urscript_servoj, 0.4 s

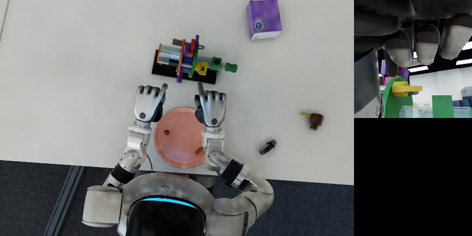R joints -14 -37 62 -18 -36 52 -44, 314 -51 117, 71 38 -60, -65 1 -76, 35, tips -14 -73 126, -14 -121 125, -1 -82 78, 13 -84 74, 29 -88 66. L joints 12 9 -26 -23 78 19 6, 301 44 128, 63 -59 -50, 67 7 74, 0, tips 24 88 124, 20 100 128, 20 80 83, 32 82 74, 44 86 63. Camera 132 -11 899, 12 2 -99, 13 -99 0
servoj([-0.2490, -0.6527, 1.0870, -0.3130, -0.6296, 0.9001, -0.7640]) # right
rq_move(151) # right
set_thumb([-0.014, -0.073, 0.126]) # right
set_index([-0.014, -0.121, 0.125]) # right
set_middle([-0.001, -0.082, 0.078]) # right
set_ring([0.013, -0.084, 0.074]) # right
set_little([0.029, -0.088, 0.066]) # right
servoj([0.2029, 0.1560, -0.4521, -0.4100, 1.3647, 0.3367, 0.0985]) # left
rq_move(255) # left
set_thumb([0.024, 0.088, 0.124]) # left
set_index([0.020, 0.100, 0.128]) # left
set_middle([0.020, 0.080, 0.083]) # left
set_ring([0.032, 0.082, 0.074]) # left
set_little([0.044, 0.086, 0.063]) # left

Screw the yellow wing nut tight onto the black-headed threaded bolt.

servoj([-0.3475, -0.8338, 1.0036, -0.3748, -0.5305, 0.8560, -0.5550]) # right
rq_move(155) # right
set_ring([0.013, -0.084, 0.073]) # right
servoj([0.1018, 0.2922, -0.2828, -0.5044, 1.1508, 0.3058, -0.1615]) # left
set_middle([0.020, 0.080, 0.082]) # left
